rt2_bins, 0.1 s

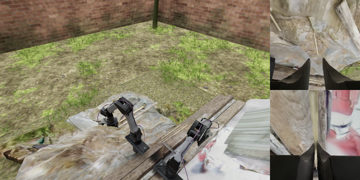R 425 -188 66, -9 -21 -97, -14 -96 22, 3. L -23 464 93, 13 1 -99, 61 79 8, 23. Camera -523 -376 1310, 52 59 -62, 75 -66 0

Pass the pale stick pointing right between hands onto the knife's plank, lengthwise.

0 127 131 125 128 129 129 255 111 120 124 127 127 132 184
